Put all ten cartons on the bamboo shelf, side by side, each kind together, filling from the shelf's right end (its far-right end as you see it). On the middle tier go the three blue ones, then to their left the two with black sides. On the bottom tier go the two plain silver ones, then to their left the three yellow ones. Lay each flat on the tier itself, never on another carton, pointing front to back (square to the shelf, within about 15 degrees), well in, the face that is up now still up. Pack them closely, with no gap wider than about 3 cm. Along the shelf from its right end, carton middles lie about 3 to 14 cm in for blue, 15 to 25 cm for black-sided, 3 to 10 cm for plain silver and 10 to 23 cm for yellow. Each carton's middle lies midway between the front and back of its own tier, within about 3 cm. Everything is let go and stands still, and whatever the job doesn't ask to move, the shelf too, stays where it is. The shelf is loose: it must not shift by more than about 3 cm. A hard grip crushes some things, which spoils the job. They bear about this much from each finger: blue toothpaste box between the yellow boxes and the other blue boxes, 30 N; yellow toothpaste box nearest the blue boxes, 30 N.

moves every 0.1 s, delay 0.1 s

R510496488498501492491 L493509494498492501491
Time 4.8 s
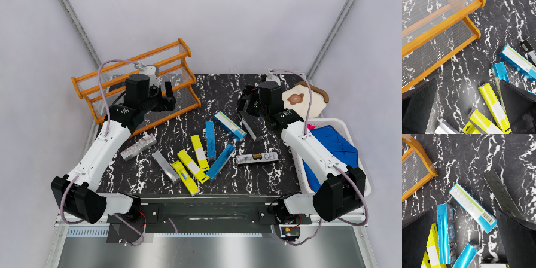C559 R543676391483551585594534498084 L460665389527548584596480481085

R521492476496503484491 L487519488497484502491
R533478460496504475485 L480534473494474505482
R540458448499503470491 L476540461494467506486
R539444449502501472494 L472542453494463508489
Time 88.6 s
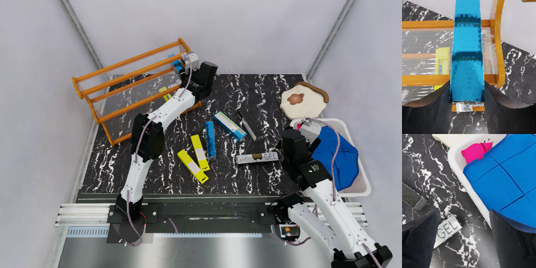C559 R586686352544543579587502451067 L476684434454530583588501548037

L507507518503504495490
L507510513501504496490
L506516510498504497490
L505513506498502498490
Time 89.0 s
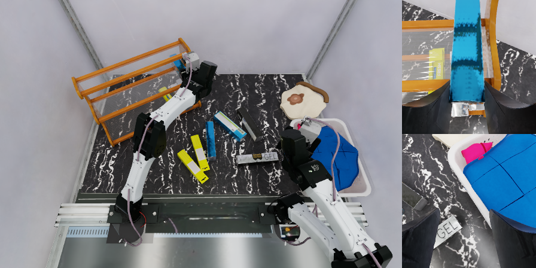C559 R586686352544543579587502451067 L477686437456531584588500547037

L503508502499501499490
L502504502
L502504502
L502504502
L502504502
L502504502
L502504502
L502504502
L502504502
L502504502
L502504502
L502504502
L502504502
L502504502
L502504502500500499514
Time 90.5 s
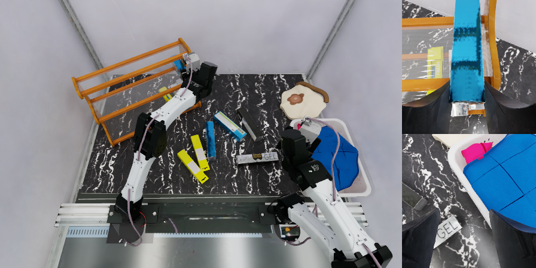C559 R586686352544543579587502451067 L478687437456532584589501546037

L502504502500500499507
L502504502500500499506
L502503502
L502502502
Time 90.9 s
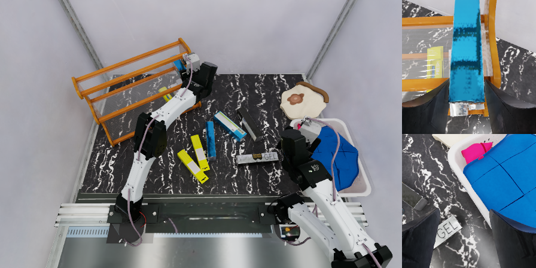C559 R586686352544543579587502451067 L478688437456532584589501546044

L501501502
hold
R495505495499499500492 L500493499499501500500
R490510490499498499492 L498489497498501501500
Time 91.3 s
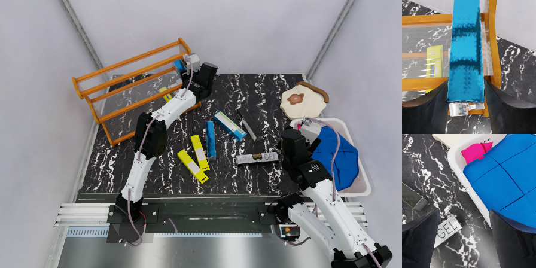C559 R586686352543543579587502451066 L478689437456532584589501546044

R474515486499492499493 L499481494
R465517484500489498500 L501475492
R453517484501484498500 L506465484500501499500
R448518485502482497500 L512457476502501498500
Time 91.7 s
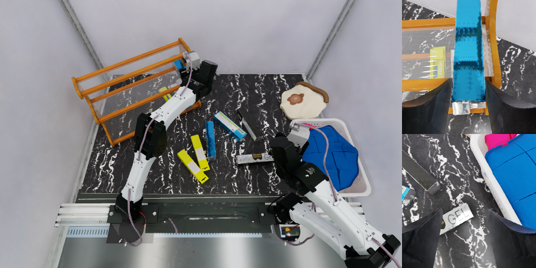C559 R574690349530544585594503466059 L477685436455533583589502546044

R440517486503480499500 L512464471502505497500
R433515487505479500500 L510468467502510496500
R428513486505476502500 L487467463502514496500
R424511486506474503500 L470461466503517494500
